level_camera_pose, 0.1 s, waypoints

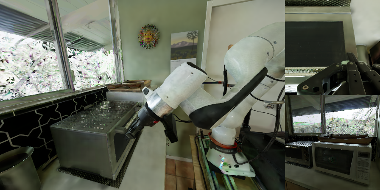R -71 248 344, -66 74 16, -26 -2 -97, 0. Camera 477, -1 23 97, 100 4 0
R482562336434574516474498403000

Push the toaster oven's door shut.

R475559336434573517475500403000
